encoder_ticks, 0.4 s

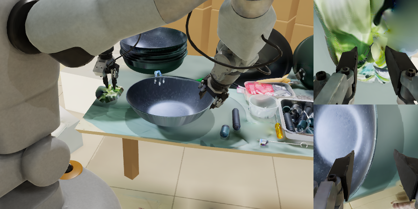R joints 77 32 -140 105 147 -20 -1, 489 -269 134, 39 43 -81, -9 -86 -50, 43. L joints 128 67 -62 -88 -1 -14 38, 520 187 37, 13 3 -99, -28 96 -1, 28. Camera -386 -689 674, 71 50 -50, 58 -81 1
2926,2414,454,3242,3725,1824,2036,43,3509,2806,1345,1042,2037,1887,2480,28

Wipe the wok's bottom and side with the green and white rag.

2901,2426,466,3233,3729,1835,2030,44,3496,2802,1345,1031,2028,1879,2491,0
